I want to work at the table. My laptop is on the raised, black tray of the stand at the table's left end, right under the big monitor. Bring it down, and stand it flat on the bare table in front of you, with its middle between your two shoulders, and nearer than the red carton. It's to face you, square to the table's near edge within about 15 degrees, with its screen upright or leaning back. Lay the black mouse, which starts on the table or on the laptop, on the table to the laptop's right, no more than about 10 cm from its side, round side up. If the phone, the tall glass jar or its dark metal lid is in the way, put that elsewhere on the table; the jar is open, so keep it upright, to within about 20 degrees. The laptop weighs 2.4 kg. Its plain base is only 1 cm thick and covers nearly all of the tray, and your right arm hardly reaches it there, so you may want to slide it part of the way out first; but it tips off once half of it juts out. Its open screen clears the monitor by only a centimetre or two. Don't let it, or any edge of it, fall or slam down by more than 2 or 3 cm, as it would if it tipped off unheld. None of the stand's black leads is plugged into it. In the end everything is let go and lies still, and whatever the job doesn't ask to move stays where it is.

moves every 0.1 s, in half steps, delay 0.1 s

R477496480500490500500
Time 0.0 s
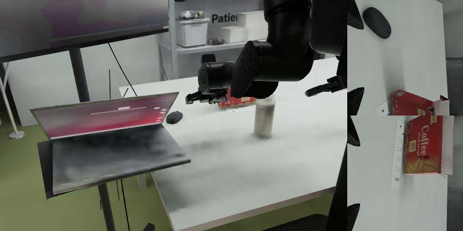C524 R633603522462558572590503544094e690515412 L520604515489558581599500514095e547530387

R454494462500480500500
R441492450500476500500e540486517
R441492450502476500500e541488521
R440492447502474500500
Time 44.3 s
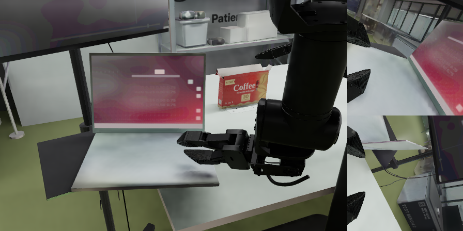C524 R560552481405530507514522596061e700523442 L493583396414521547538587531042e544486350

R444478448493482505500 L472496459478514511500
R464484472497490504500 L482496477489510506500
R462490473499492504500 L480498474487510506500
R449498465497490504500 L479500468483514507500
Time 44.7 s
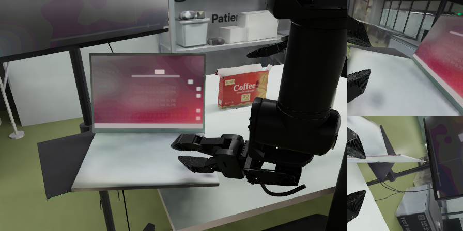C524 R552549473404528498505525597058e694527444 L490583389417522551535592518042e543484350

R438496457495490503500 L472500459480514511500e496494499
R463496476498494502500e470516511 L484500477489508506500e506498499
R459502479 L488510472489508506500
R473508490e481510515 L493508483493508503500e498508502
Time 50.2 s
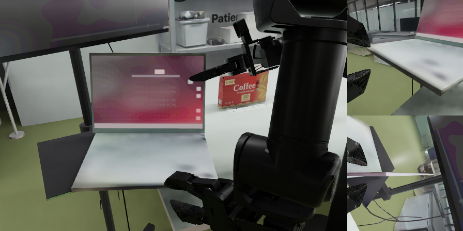C524 R504560457404526493500528596030e653537466 L485594368427529561523596482042e542495354

R498498500500500500474e496498510
R498498500502498500492
R498498500500498500495
R498498500500500500495
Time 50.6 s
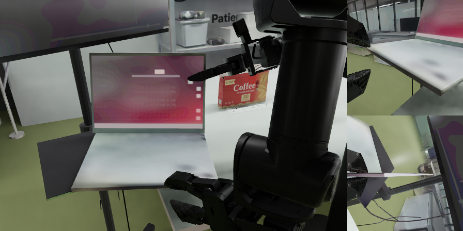C524 R504560457404526493500528596005e652537467 L485594368427529561523596482042e542495354

R498498500500500500495
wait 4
R500492500 L500500502
R502486500
R508484503500498502495 L495502503500500502500
R513482508500496502495 L493504505
R520482515499494504495e520494538 L486508512501502504500
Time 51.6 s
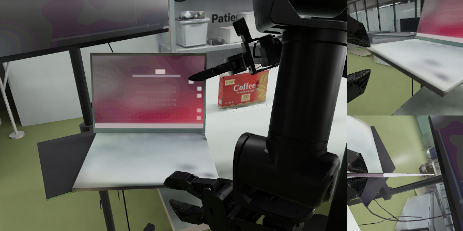C524 R505560457404528492500528596005e653537468 L485595368426529561522596482042e542496355

R525482518499494504495e525492543 L481510515503502507500
R533480522501492504495 L476518524505502507500
R535480522501490504495 L477520529505502507500
R521482518501494504495 L484516522
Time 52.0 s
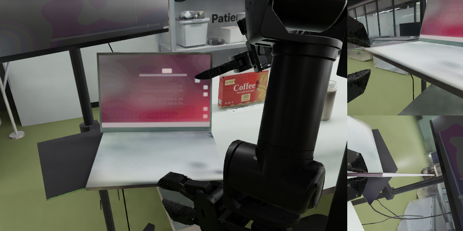C524 R511560461405528487496528596005e658535474 L480596371426524562518597484042e540501357

R516480515501496504495 L487514518502502502500
R516480513499496504495 L487512516502502502500
R516482515499496504495 L485512518503502505500e501528520
R512480512501496504495 L489510514e505526519
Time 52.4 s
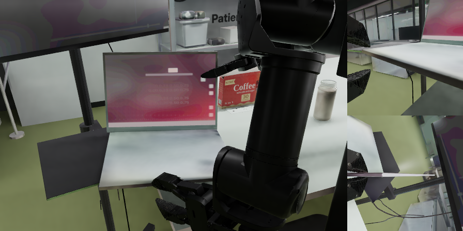C524 R515560463405528484493528596005e662534478 L477599375426521564515598485042e538506361

R507480509501496506495e511492522 L489506506
R505482507 L491506505502498502500
R505482507 L495508507
R507482507499498504495 L494510511502502502500
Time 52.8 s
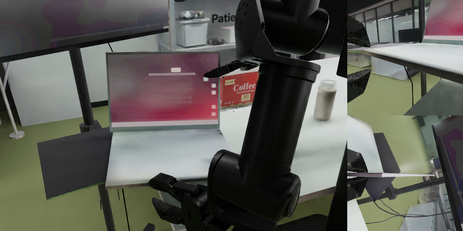C524 R517561465406528483491527596005e664533480 L475600376425519564513598486042e538510364

R507482507 L494508509
R503480505 L495506507
R499480504 L501504504
R498480502 L504502503
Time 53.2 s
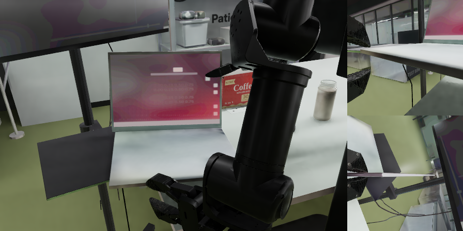C524 R518561465406528482490528596005e665533481 L474601378426517564511598487042e537513366

R496482501 L504502503
R496482501
R496482501
R496482501
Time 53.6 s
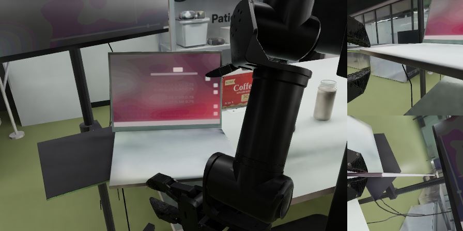C524 R519561465406528482490528596005e665533481 L474601378426517565512598487042e537513366

R496482501
R496482501
R496482501
R496482501
R496482501
R496482501
R496482501 L481498517503500505500
R496482501 L465494531505498507500
R496482501 L467494529505500507500
R496482501 L469492525505500507496
R496482501 L468496523
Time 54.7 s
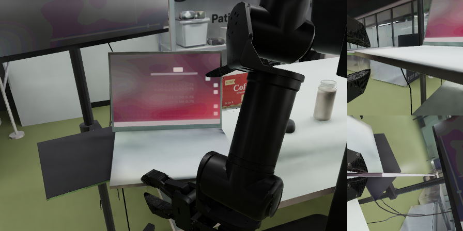C524 R519561465406528482490528596005e666533481 L470601382425513565508599489041e536514368

R496482501 L468496523503500505500
R496482501 L477494514
R496482501 L482498513502500502495
R496482501 L484498512502500500495
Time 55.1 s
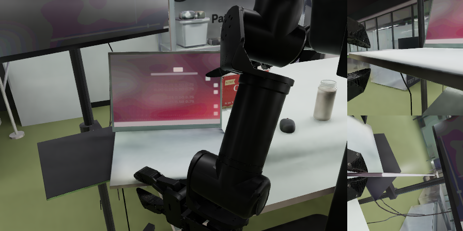C524 R519561466406528482490528596005e666533481 L465600386425511565506599491038e534516370

R496482501 L482496513
R496484501 L482496513
R496484501 L482496513501500504500e500510510
R496482501 L482496511e500512512
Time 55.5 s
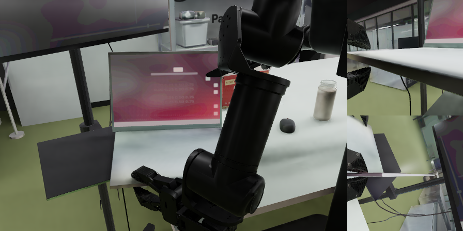C524 R519561466406528482490528596005e666533481 L463601388425511566506599491034e533516371

R496482501 L481496503504496503500
R496482501 L489496502502498500465
R496482501 L494498501500498502465
R496484501 L496496499500500502473
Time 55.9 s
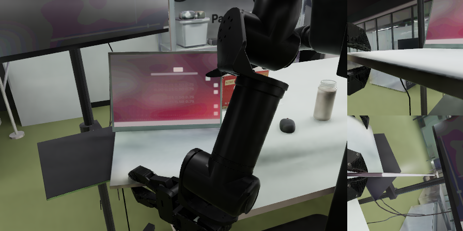C524 R519561466406528482490528596005e666533481 L461600390425509565505600492022e533518372

R496484499 L496500497500500500483
R496484499 L496498497500500500483
R496486499 L496500497500500500483
R496486499 L496500497
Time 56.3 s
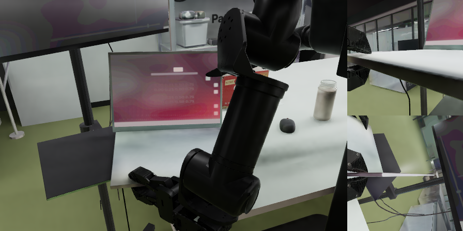C524 R519560466406528482490528596005e666533481 L461600390425509565505600493018e533518372

R496486499 L496498497
R496486499 L496500497
R496488499 L496500497
R496490499 L496500497
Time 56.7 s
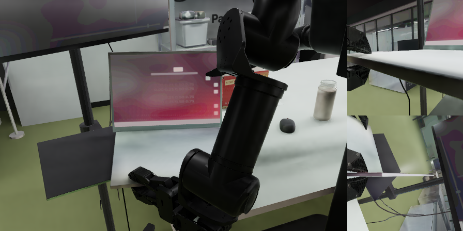C524 R519560466406528482490528596005e666533481 L461600390425508566505600493017e533518372

R496490499 L496500497
R496490499 L496500497
R496490501 L496500497
R496492501 L496500497
R496492501 L496500497
R496492501 L496500497
R496492501 L496500497
R496492501 L496500497
R496492501 L496500497
R496492501 L496500497
R495486507498500500494 L496488497496498499490
R492480513494500497494 L498476500
R493474519492500497494 L504462499498498502490
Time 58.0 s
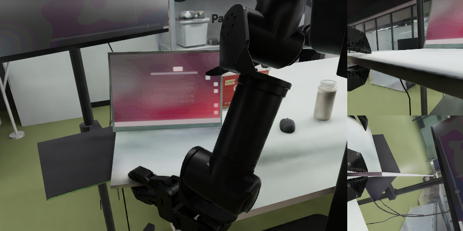C524 R518559466406528481490529595006e665533482 L461600390425511565506599491018e534515369

R496476522492500497494 L506454499497498504490
R504480523493500495494 L516454503497498504484
R512480526493500495494 L521452506499498504485
R524486538493498495494 L536456516499496504486
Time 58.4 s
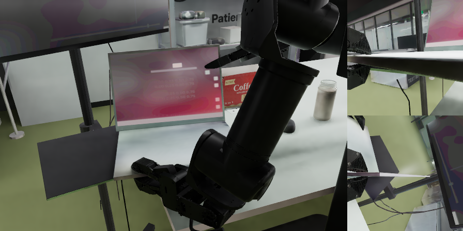C524 R519554470407529480491535593006e665531485 L465594391425514564506599487014e542505360

R533498548493496495493 L546460526499494504487
R539504557495494495493 L553464535499494504488
R541508561495496493493 L554468541501494504488e525462482
R535512557495496493493 L546474538501496504490e505468485
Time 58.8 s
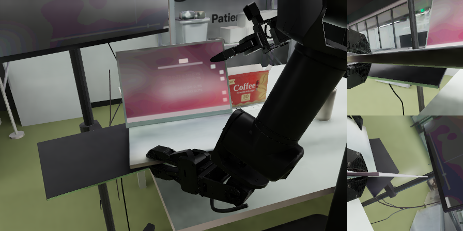C524 R524552479408530475489540591007e669528490 L474589396422515561506598484012e552498355

R537516557499496494493 L552484543502498502490
R542516562499496496493 L553484549501496504490
R547516569 L558484554503496505490e518496499
R529516545 L533484536e487494496
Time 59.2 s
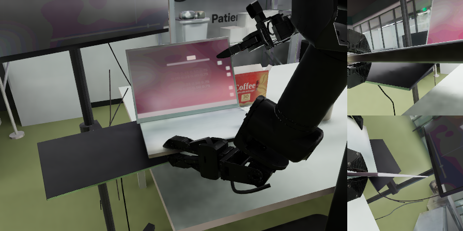C524 R532551490409530471485541590006e674525495 L485587403420515558506598482011e556494354

R529516545499498496494 L532488540504500503490
R536514555 L540488549501498504490
R543514572501496496494 L554488564506496503490
R528510551 L533486546506496503490e487512504
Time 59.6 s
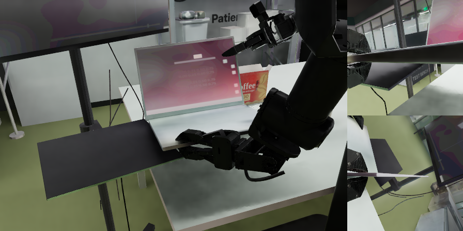C524 R538552498410530469483542589006e678521498 L493587410419516556506598482011e557495354

R528510553498498498494 L531486548506498503490e473516504
R533512560 L537488559503500505490
R540514578499500496493 L551488571506498503490
R525508555 L532486552505498505490
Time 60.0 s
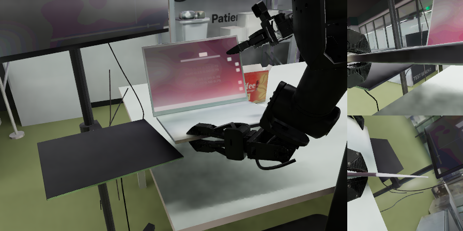C524 R543553508411530466480542588006e680518501 L500587418417516553507598482011e557498355

R525510557500500498494 L530486552505498505490e484530513
R530512562498496500494 L535488560503498507490e480540521
R538516579 L544492576506498503490
R536520579499498496494 L544496576508498503490
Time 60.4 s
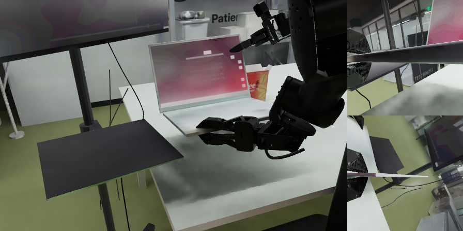C524 R548553518411529464478542588006e680515505 L508587427415515551507598481011e558504359

R534526579 L542500576507496505490e507554542
R526526563498500498494 L530500562505498505490e490550537
R523540557 L525512559503500505490
R523552555498500498494 L525526555503500505490
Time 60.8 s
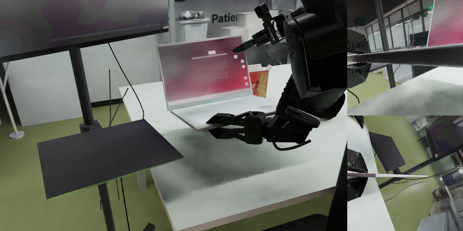C524 R553556530412529462475541588006e678513508 L515590438414515548507598482011e560513366

R516542537 L518518539505500505490
R512548528 L509524530505500505490e488538538
R508562524498500498494 L506538527505500507490e486544548
R511558522 L505530529
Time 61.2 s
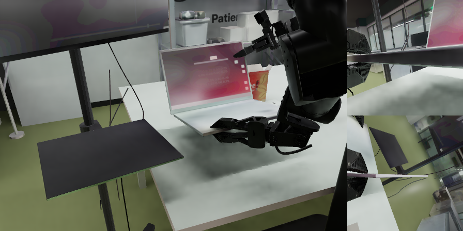C524 R555565536413529461474540588006e673514508 L519598443413515547507598483011e561520373

R510558516497502495494e465516492 L503530521503502505490
R506564511 L501536518505502507490
R507560509494504497494 L497530516503500505490
R507552507494504497494 L496522513503500505490e490524535
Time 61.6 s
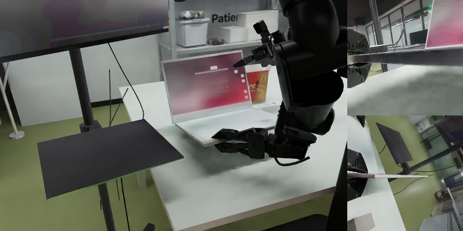C524 R556575538413529460473540588006e665517507 L520608445413515547508598482011e561526381

R507548505496502497494 L496522513505502505490e488524535
R507550505495504495494 L495522515503504505490
R507538505495504495494 L498510514503502507490
R507530505497502495494 L498504514505502507490
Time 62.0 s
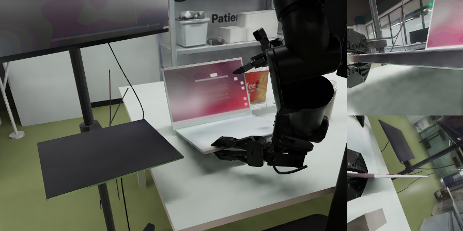C524 R556582538413528460474541587006e659519506 L520615445413515547508598482011e560529386

R507528505 L498502514505502505490
R508528503 L498500514503502505490
R508528503497502495495 L498500512503500505490
R508524503497502495495 L498498514505500505490
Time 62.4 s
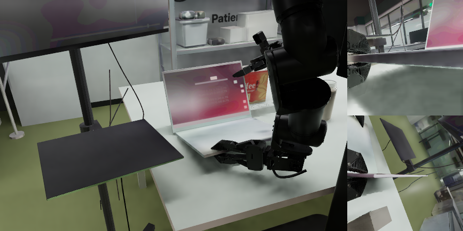C524 R556585538413528460473541587005e655519506 L520618445413515548507598482011e561531389

R508526503497502493494 L498500512
R510532502497504493495 L498504512
R510532502497504493494 L498502512
R510530500495504491494 L498498512
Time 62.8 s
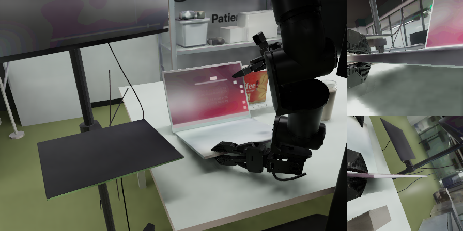C524 R555585538412527460472539588006e652519506 L520619445413513548506598483011e561532392

R510530500495504491494 L498496514
R510530500495504491494 L498494514e489504504
R512530500495504491494 L498494512
R512530498495504491494 L498494514
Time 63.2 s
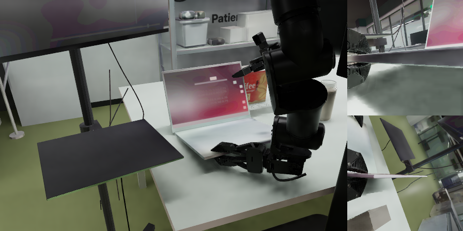C524 R555585539412527460472540587006e651518506 L520619445413513547506598483011e561532392

R512530498495504491494 L500494512
R512530498495504491494 L500494512
R512530498495504491494 L500494512
R512530498495504491494 L500494512
R512530498495504491494 L500494512
R512530498495504491494 L500494512
R512530498495504491494 L500494512
R512530498495504491494 L500494512
R506516499499502496515 L500494512
R500500500500500500515 L500494512
R503504496498500498534 L500500514502506488514
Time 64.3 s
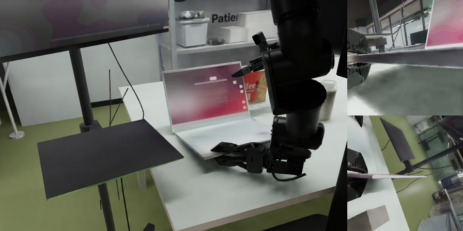C524 R554584538412526459471538588010e651518506 L520619445413513547506598483011e559532391

R517522497497502493527 L501504516500512474508
R538528500496504489527 L506502515499514467522
R556526503494506489516 L510498512499514469516
R568522507494506489517 L513498508494516473514
